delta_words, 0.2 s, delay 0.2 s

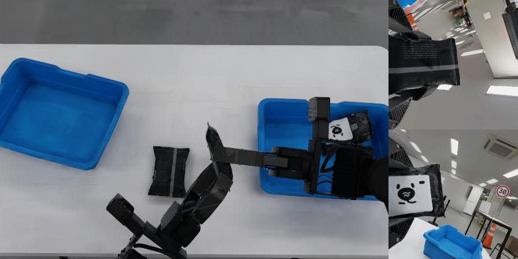R 35 617 276, -99 -6 11, -1 91 41, 71. L 56 630 254, 62 -38 68, 9 -83 -55, 96. Camera 845, 0 89 46, 100 0 0

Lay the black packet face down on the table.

R right 2 up 5 away 2 tipaway 1 close 40 L right 1 up 1 tipaway 0 close 1
